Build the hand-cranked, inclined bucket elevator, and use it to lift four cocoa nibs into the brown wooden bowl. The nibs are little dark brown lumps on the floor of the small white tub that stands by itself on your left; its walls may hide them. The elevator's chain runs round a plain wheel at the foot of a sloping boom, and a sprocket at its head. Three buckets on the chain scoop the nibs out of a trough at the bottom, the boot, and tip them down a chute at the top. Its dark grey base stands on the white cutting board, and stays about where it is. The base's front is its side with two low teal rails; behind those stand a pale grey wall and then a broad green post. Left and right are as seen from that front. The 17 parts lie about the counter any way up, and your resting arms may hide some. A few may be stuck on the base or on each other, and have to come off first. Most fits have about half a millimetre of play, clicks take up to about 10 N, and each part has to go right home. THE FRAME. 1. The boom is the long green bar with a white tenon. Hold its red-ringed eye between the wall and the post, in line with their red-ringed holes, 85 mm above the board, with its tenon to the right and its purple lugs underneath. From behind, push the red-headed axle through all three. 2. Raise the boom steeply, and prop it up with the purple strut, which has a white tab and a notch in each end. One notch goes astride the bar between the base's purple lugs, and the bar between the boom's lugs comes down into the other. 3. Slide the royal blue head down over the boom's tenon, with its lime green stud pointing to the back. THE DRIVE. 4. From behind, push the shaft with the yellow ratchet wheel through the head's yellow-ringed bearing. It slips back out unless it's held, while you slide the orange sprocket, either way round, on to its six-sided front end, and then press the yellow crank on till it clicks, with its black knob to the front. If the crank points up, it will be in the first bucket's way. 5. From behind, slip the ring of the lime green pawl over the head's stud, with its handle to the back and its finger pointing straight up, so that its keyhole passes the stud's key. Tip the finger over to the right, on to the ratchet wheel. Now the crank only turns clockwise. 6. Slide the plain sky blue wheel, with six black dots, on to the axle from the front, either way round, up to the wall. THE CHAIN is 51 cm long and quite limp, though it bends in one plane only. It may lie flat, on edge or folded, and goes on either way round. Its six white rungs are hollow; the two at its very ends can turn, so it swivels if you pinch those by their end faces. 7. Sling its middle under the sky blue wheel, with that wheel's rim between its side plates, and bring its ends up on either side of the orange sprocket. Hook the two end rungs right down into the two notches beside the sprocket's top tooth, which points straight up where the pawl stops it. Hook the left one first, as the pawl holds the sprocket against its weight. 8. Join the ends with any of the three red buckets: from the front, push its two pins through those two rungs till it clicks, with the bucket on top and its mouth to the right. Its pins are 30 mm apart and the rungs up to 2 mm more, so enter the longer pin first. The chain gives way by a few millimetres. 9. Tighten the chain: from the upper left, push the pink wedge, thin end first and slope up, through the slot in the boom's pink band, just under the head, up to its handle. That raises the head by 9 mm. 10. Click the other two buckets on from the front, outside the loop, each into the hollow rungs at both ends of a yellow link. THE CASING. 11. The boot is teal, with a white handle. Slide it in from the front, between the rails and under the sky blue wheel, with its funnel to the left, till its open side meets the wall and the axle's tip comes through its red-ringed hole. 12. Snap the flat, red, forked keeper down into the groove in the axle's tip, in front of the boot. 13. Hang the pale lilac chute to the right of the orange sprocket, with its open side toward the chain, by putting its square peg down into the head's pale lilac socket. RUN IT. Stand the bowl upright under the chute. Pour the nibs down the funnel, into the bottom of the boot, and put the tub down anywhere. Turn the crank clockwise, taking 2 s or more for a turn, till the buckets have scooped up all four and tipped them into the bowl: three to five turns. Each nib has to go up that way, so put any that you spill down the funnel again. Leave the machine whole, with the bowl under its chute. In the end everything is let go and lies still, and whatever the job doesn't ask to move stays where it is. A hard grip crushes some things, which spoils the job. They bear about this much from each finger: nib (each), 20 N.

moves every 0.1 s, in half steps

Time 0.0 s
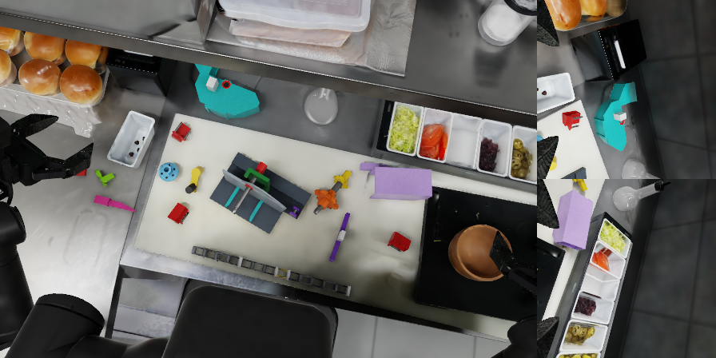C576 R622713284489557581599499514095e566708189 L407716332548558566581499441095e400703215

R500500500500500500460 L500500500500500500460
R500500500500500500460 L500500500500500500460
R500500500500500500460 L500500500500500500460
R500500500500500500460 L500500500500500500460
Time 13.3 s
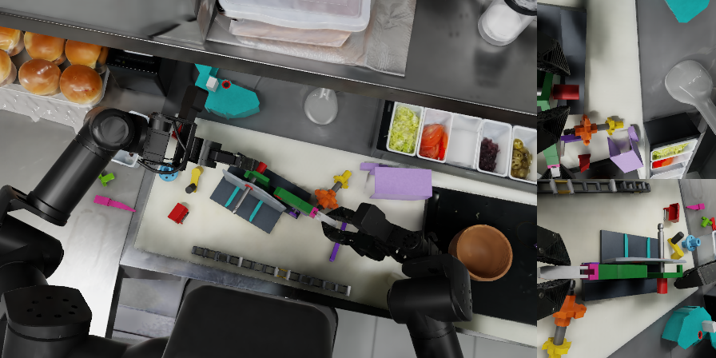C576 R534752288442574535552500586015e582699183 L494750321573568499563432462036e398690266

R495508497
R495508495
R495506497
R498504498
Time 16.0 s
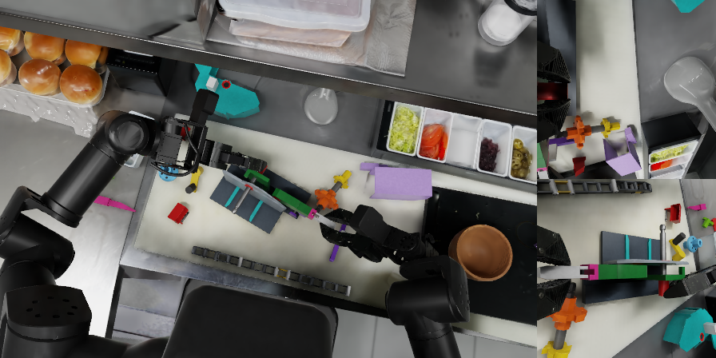C576 R533753288442574535552500586015e582700183 L499755322574567500562432462020e402692266

hold
hold
L503502505
L507500511
L509500512
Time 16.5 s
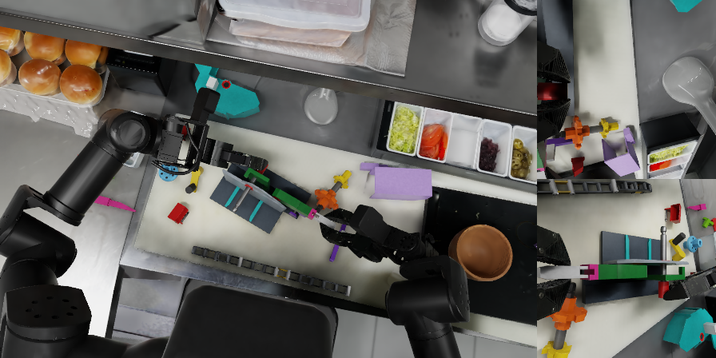C576 R533753288442574535552500586015e582700183 L500755323574567500562432462020e403692267

L506500509
L507500511
L507500513
L508500517
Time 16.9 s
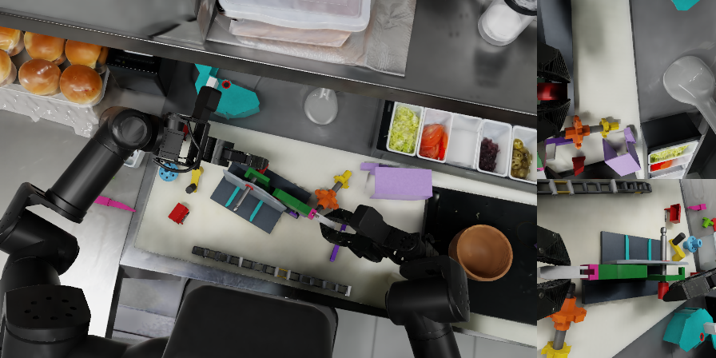C576 R533753288442574535552500586015e582700183 L500755323574567499562431462020e404692268

L510500518
L508500519
L507498515
L505498511
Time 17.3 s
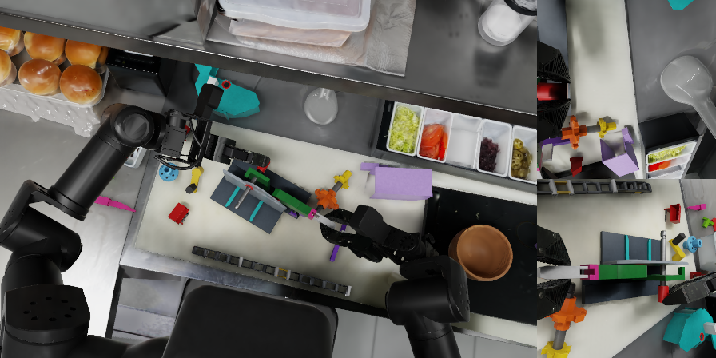C576 R533753288442574535552500586015e582700183 L501755324574568499562431462020e405692269

L504500509
L504498509
L504498509
L504498509
L504498509
L504498509
L504498509
L504498509
L504498509
L504498509
L504498509
L505496511504498499490
L505496513
L511496524
L518496533
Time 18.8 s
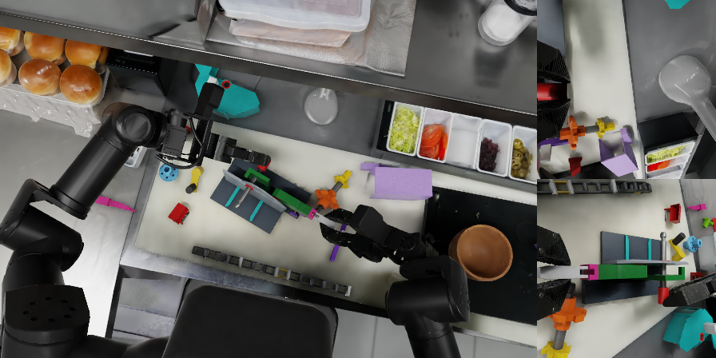C576 R533753288442574535552500586015e582700183 L502755326574567499562432462020e406692270

L519496539
L516494533
L509494523
L510494526
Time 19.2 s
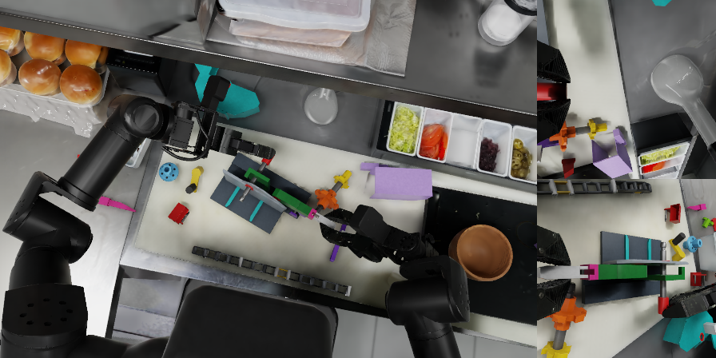C576 R533753288442574535552500586015e582700183 L504755330574568499562432462020e410691274

L513494530
L513494530
L509492523
L509492523
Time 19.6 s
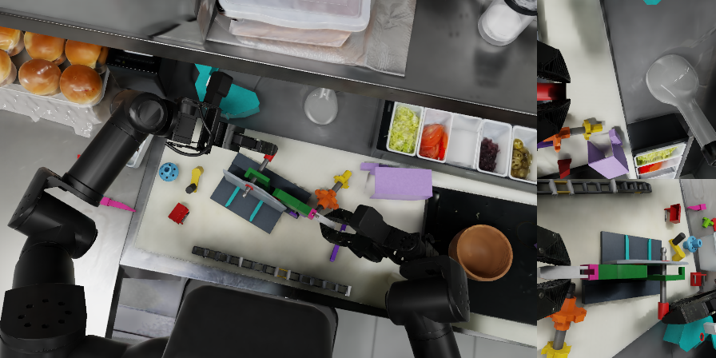C576 R533753288442574535552500586015e582700183 L506755332574568499562432462020e412690275

L509492523
L510492525
L510492525
L510492525
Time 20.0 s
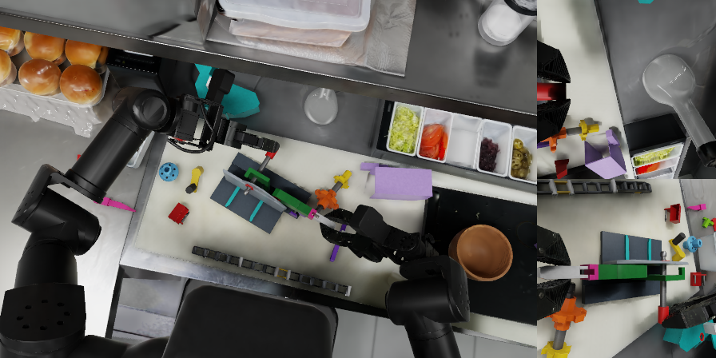C576 R533753288442574535552500586015e582700183 L507755334574568499562432462020e413689277

L509492523
L506492519
L504492518
L503492516
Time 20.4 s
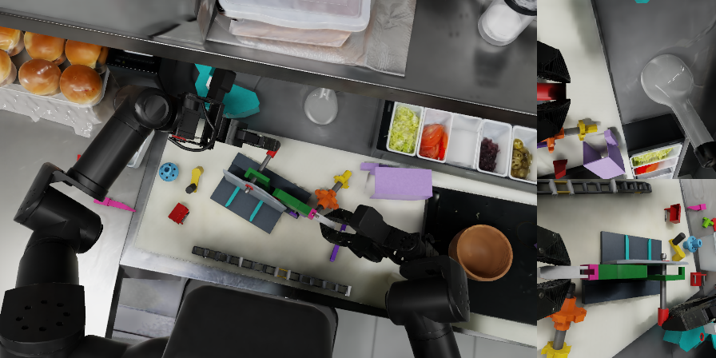C576 R533753288442574535552500586015e582700183 L507756334574568499562432462020e414689277

L503492516
L503492516
L503492516
L503492516
L503492516
L503492516
L503492516
L503492516
L503492516
L503492516
L503490516505496497490
L501490514505496497490
L504490518505496497490
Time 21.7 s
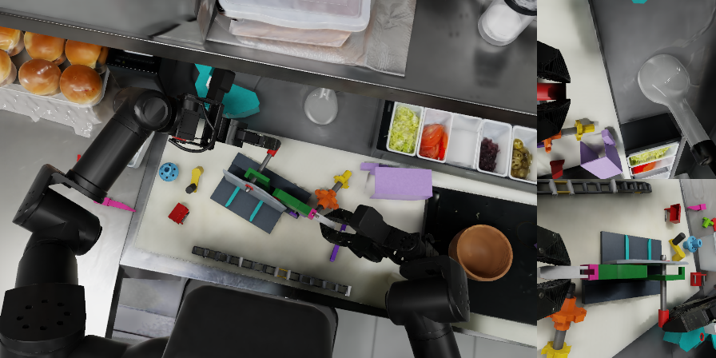C576 R533753288442574535552500586015e582700183 L508755335574567501562432462020e414690277

L503492514
L502492510
L500492510
L500492508
L500494508
L500494508
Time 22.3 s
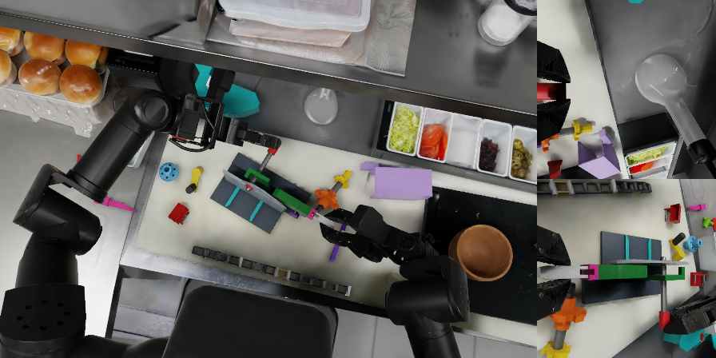C576 R533753288442574535552500586015e582700183 L508755336574567501562432461020e414690277

L500494508
L501496506
L501496504
L501496504
L501498504
L501498504
L501498504
L499498504
L500498502
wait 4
L505498511
L508498519
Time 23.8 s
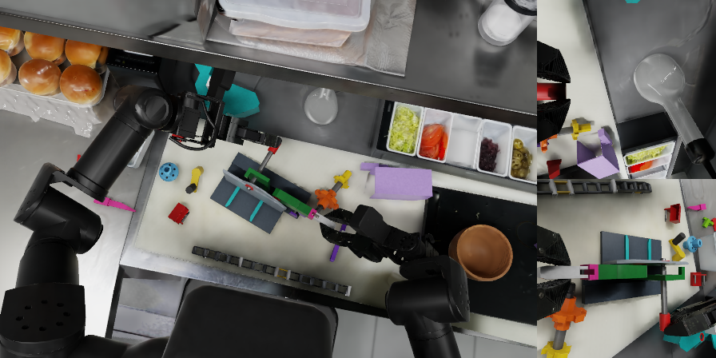C576 R533753288442574535552500586015e582700183 L508755337575567501562432461020e414689278

L511498520
L507498513
L505500505
L503508497
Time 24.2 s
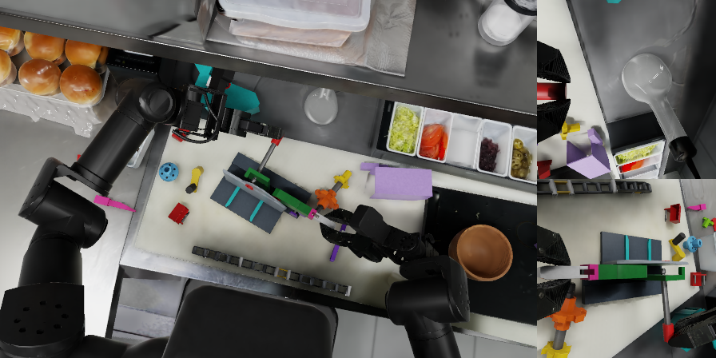C576 R533753288442574535552500586015e582700183 L510753342575566504562432461020e417688280

L505508497
L505510495
L505510497
L506508499
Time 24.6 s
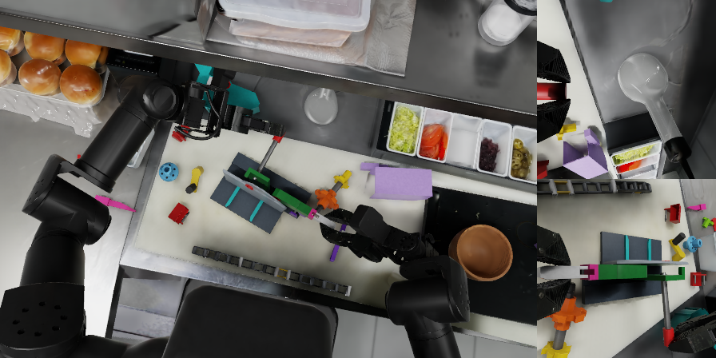C576 R533753288442574535552500586015e582700183 L511753343575566504562432461020e418687281

L503508493
L500508490
L499510488
L499510486
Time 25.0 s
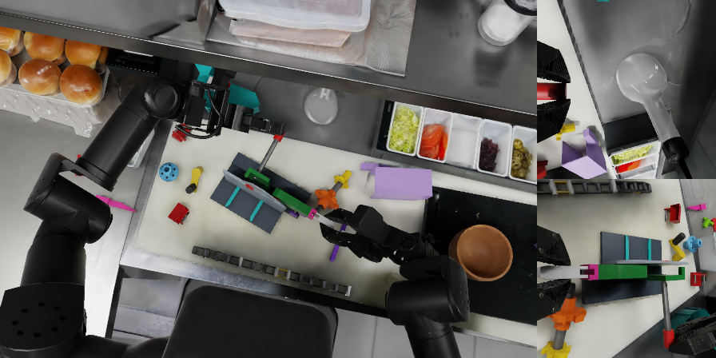C576 R533753288442574535552500586015e582700183 L511753344575566503562432461020e419687282

L499510488
L499508488
L500508490
L500506492
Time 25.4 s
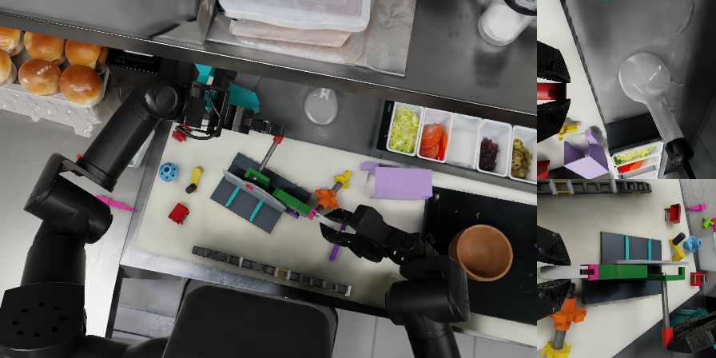C576 R533753288442574535552500586015e582700183 L511754343575566503562432461020e419687282

L499504496
hold
hold
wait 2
L501500504
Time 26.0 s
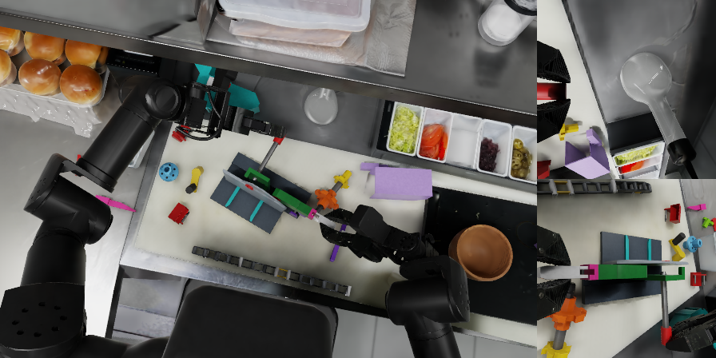C576 R533753288442574535552500586015e582700183 L511754342575566502562432461020e419687282

L504500507
L507500511
L505498513
L505496511
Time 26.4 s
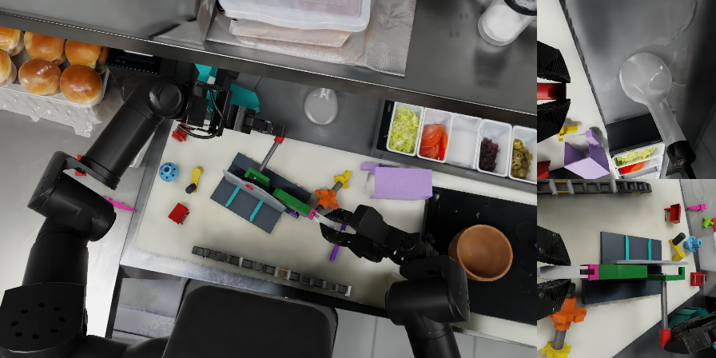C576 R533753288442574535552500586015e582700183 L512755343575567501562432461020e421686283

L502496510
L502496508
L502496508
L501496506
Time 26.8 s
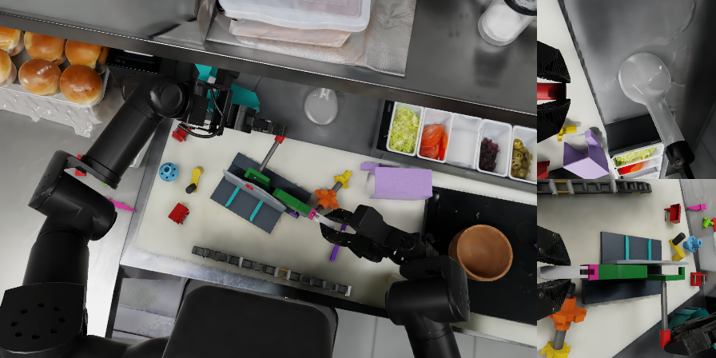C576 R533753288442574535552500586015e582700183 L512755343575567501562432461020e421686283

L501496506
L501496504
L501496504
L500498502
L500498502
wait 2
R498500500
R497500503
R492502502
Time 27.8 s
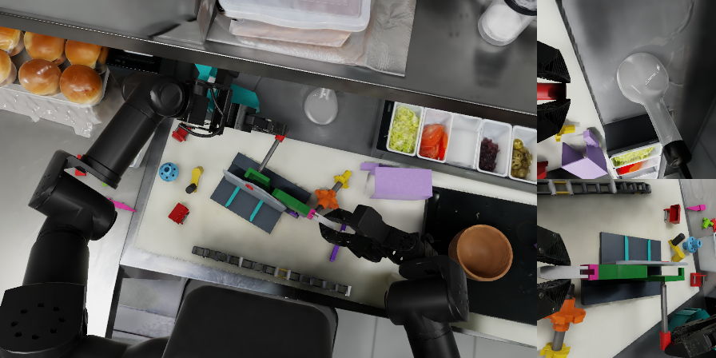C576 R532753288442574535552500586015e582700183 L512754344575567502562432461020e421686283

R488504503
R488504501
R490502502
R490500502
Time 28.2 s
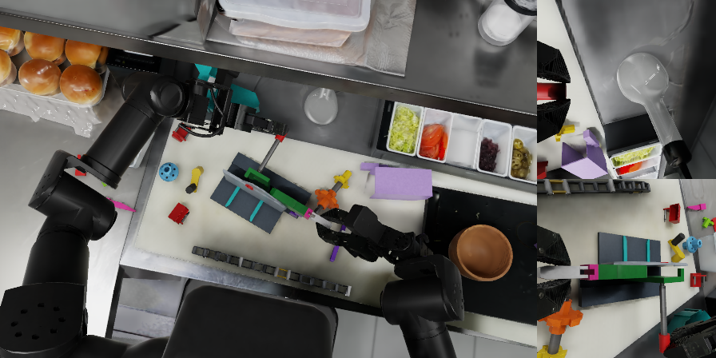C576 R531754288442574535552500586015e581700183 L512754344575567502562432461020e421686283

R489500505
R491500504
R490500502
R490500502
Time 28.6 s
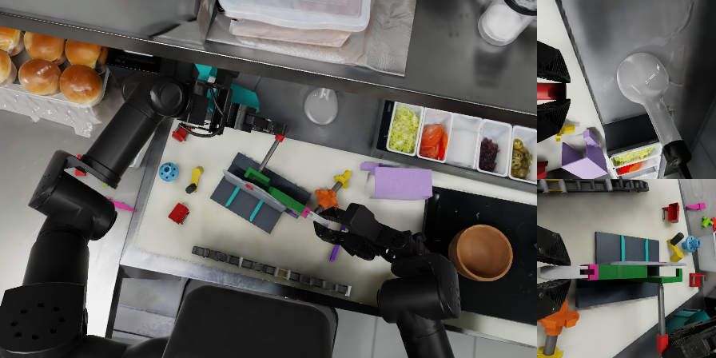C576 R529754289442574535552500585015e580701184 L512754344575567502562432461020e421686283

R489498505
R489498505
R489498505
R489500505
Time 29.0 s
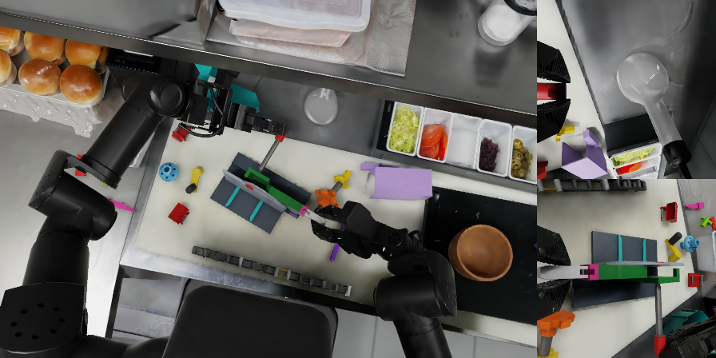C576 R528754290442574535552500585015e580701185 L512754344575567502562432461020e421686283

R489500505
R489500505
R490498502
R494498501
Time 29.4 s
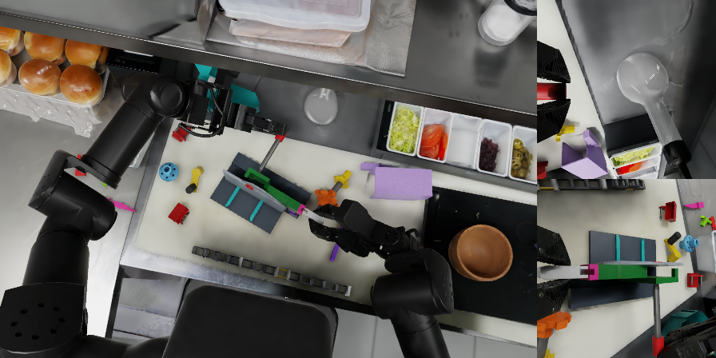C576 R527754291442574535552500585015e579702186 L512754344575567502562432461020e421686283

R496498499
R496498499
R496498499
R496498499
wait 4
R491498504
R483500508
R481500508
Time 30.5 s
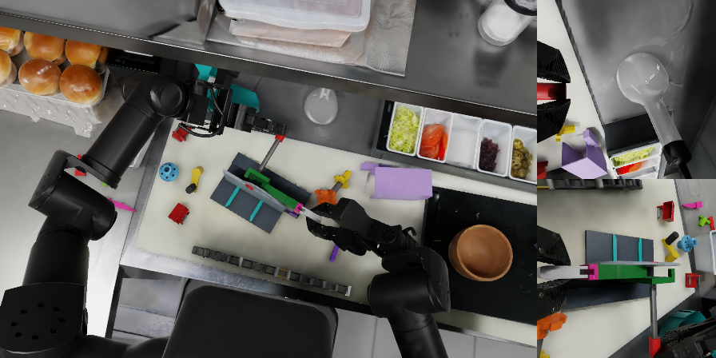C576 R525753292442574535552500585015e578703187 L512754344575567502562432461020e421686283

R485502507
R489502507
R489502507
R491502504
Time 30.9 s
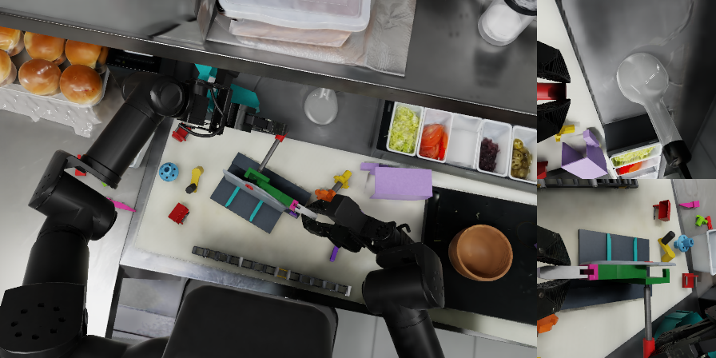C576 R522753293442573535552500586015e577704189 L512754344575567502562432461020e421686283

R493504504
R493504504
R493504504
R493504504
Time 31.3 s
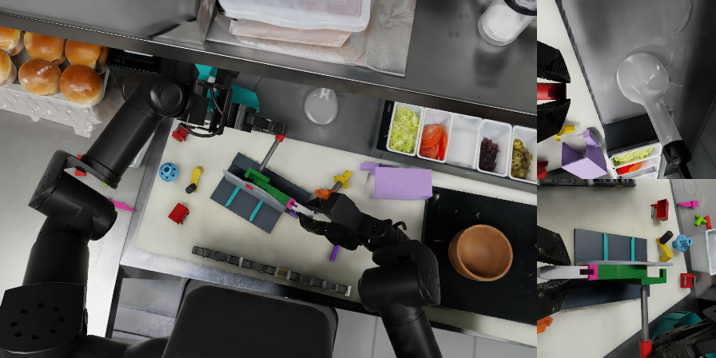C576 R521753294442573535552500586015e576704191 L512754344575567502562432461020e421686283

R493504504
R495504503
R497504503
R495504503
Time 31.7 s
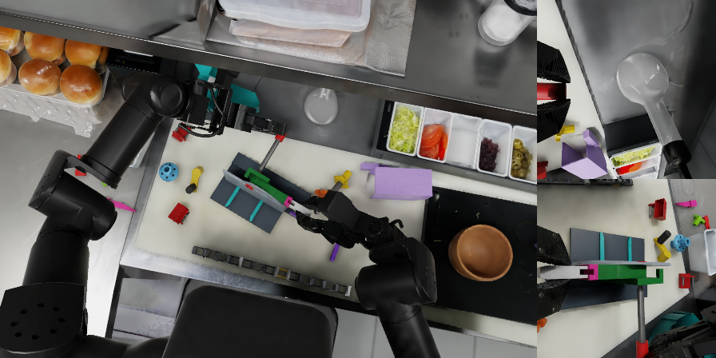C576 R519753295442573535552500586015e576705192 L512754344575567502562432461020e421686283

R495506505
R495506505
R497506505
R498506502
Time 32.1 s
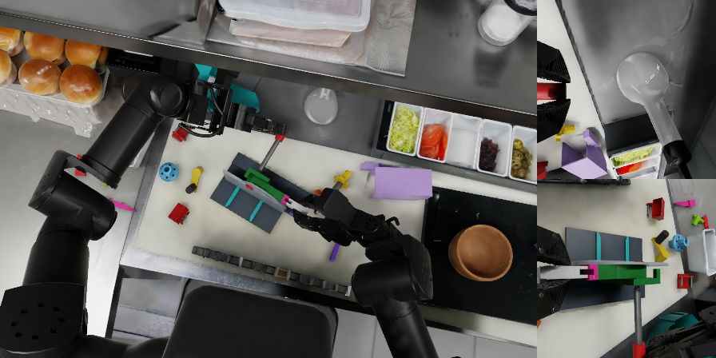C576 R517753296442573535552500586015e575705193 L512754344575567502562432461020e421686283

R502504502
R504504499
R504504499
R504504499
R506504499
R504504499
R504504499
R504502499
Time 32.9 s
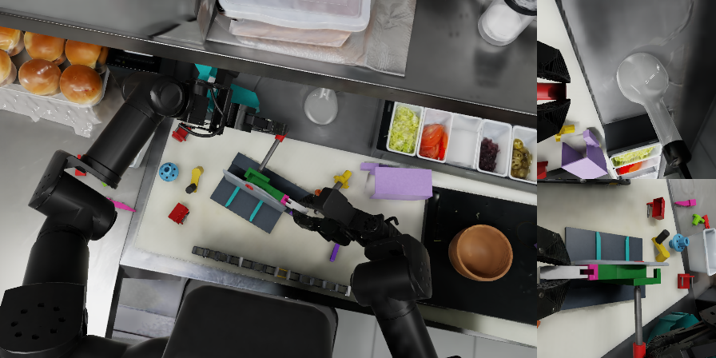C576 R517754296442573535552500586015e575705194 L512754344575567502562432461020e421686283

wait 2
L502504500497502503490
L503510497491502504490
L501508496495502503490
L496502493
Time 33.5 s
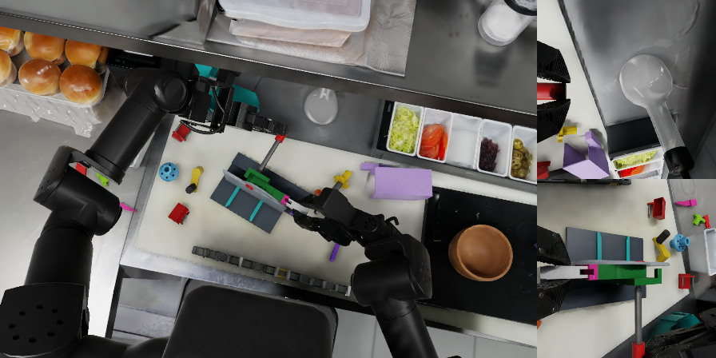C576 R517754296442574535552500586015e575705194 L512755344573568499563432463020e423684285

L495500489
L495502489
L495502489
L493502489
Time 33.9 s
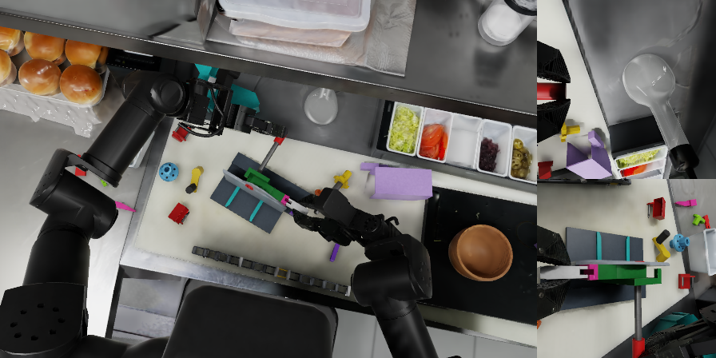C576 R517754296442574535552500586015e575705194 L511755342573568499563432462020e422685284

L496502491
L497502495
L499502496
L499502496
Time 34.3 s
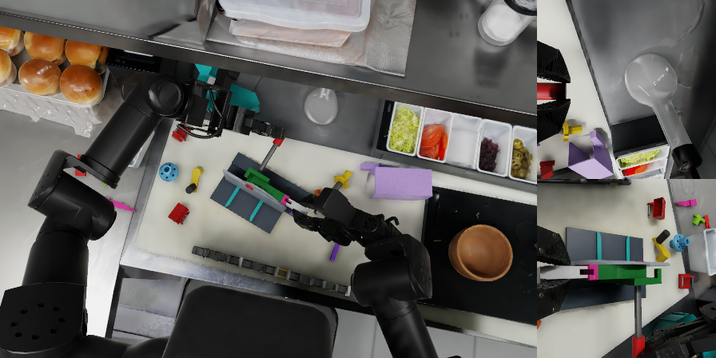C576 R517754296442574535552500586015e575705194 L511755341574568499563432463020e421686283

hold
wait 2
R500502500500498500514
R500502500500498500512
R500500502500500500511
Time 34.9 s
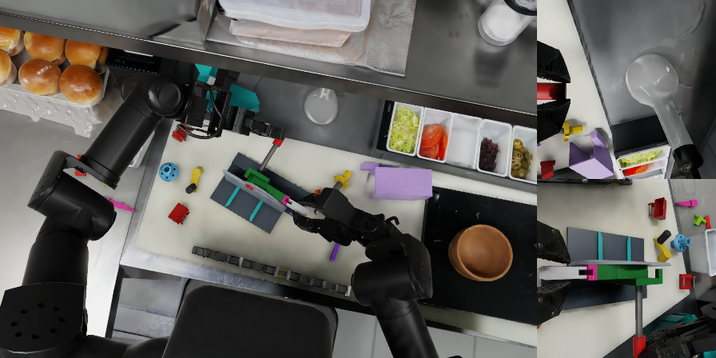C576 R518754296442574534551500586024e575705194 L511755341573568499563432463020e421686283

hold
hold
hold
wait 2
L498500498
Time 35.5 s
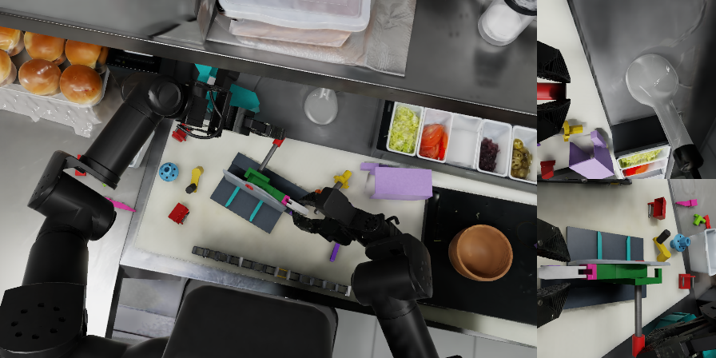C576 R518754296442574535551500586026e575705194 L511755341573568499563432463020e421686283

L497500495
L494500493
L494500491
L494500493
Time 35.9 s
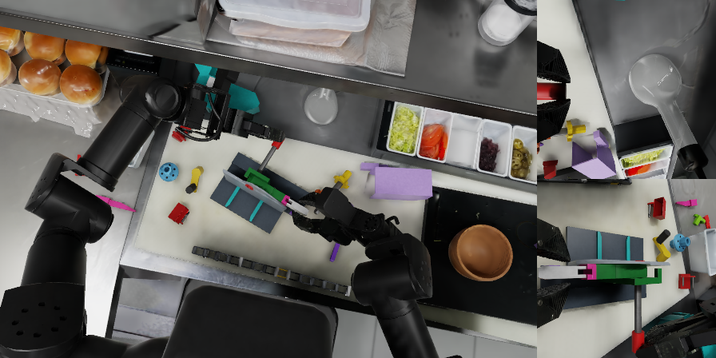C576 R518754296442574535551500586026e575705194 L510755339573568499563432463020e419687282

L494500493
L494500493
L494500491
L494500493
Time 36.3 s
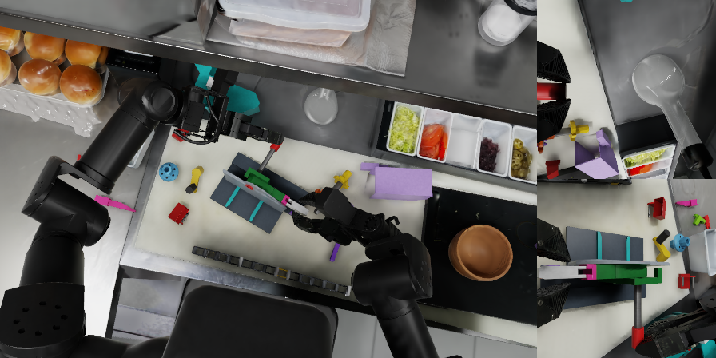C576 R518754296442574535551500586026e575705194 L509755338573568499563432463020e418688280

L494500493
L497500497
hold
hold
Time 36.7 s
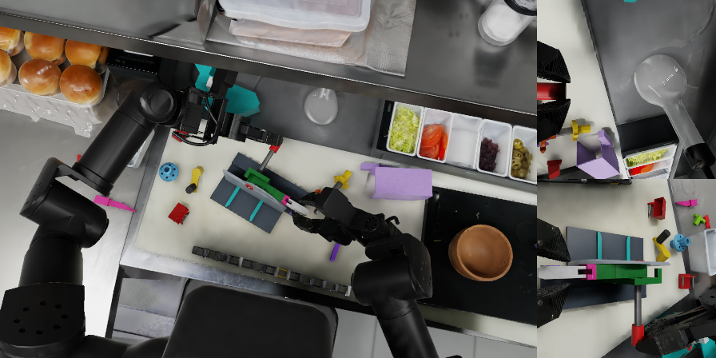C576 R518754296442574535551500586026e575705194 L509755337574568499563432463020e417688280

hold
L494500491
L488500482
L485500477
L485500477
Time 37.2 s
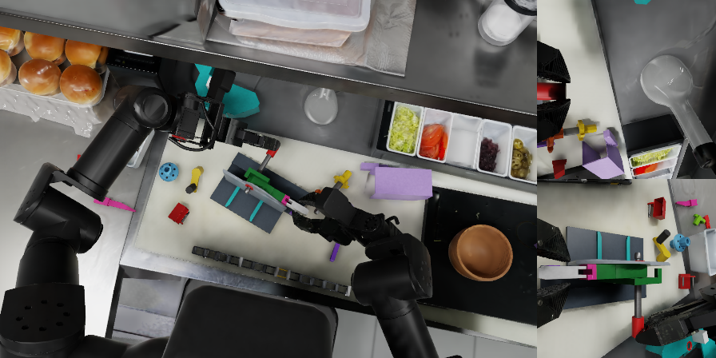C576 R518754296442574535551500586026e575705194 L507755334573568499563432463020e414689277

L487500476
L487500478
L485500479
L485500479
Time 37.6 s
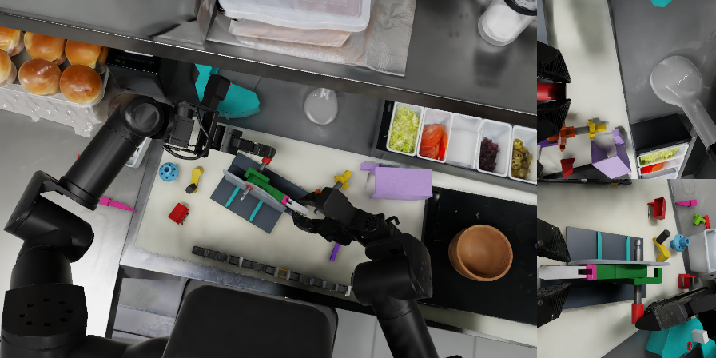C576 R518754296442574535551500586026e575705194 L504755329573568499563432463020e410691273

L485500479
L487500478
L491500488
L493500489
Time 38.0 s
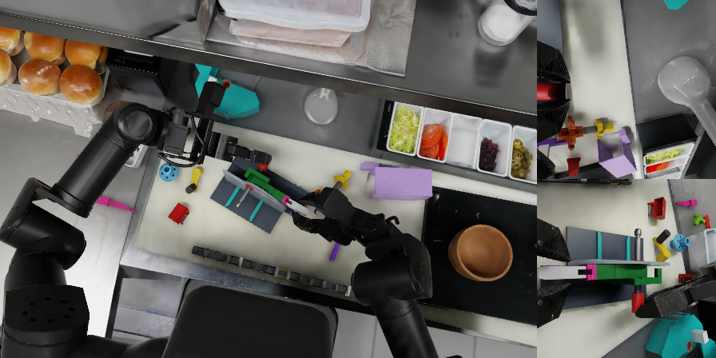C576 R518754296442574535551500586026e575705194 L502755326573568499563432463020e406692270

L492500490
L492500490
L494500491
L494500493
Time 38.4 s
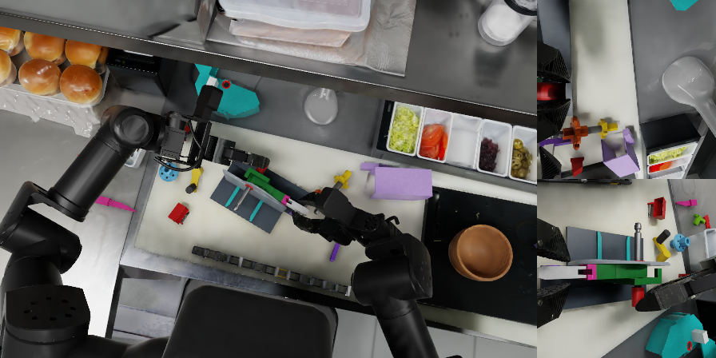C576 R518754296442574535551500586026e575705194 L501755323573568499563432463020e404692268

L494500493
L494502493
L494502493
L497502495
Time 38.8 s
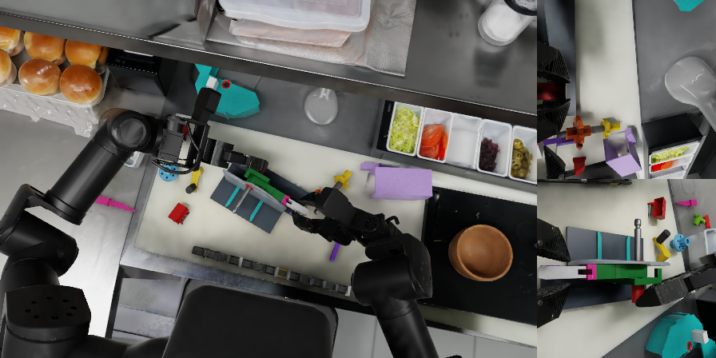C576 R518754296442574535551500586026e575705194 L500755322574568499562431463020e403692267

hold
hold
hold
L498502498498500500514
